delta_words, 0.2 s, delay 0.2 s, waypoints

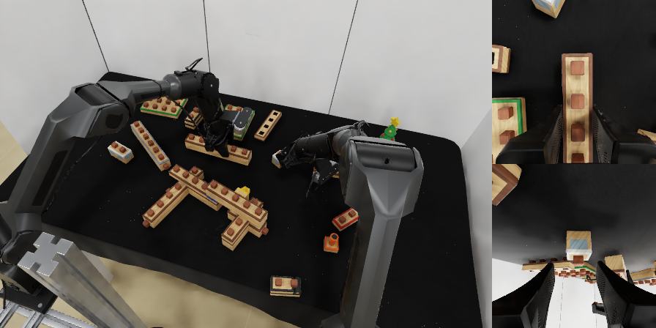R 113 677 596, -44 73 52, -74 3 -68, 47. L -52 696 627, 24 97 -8, -34 1 -94, 31. Camera 736, 0 77 63, 100 0 0

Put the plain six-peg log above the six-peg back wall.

R right 6 up 19 near 15 tipaway 2 ccw 6 tipright 3 open 1 L left 39 up 45 away 34 tipaway 7 ccw 5 close 31
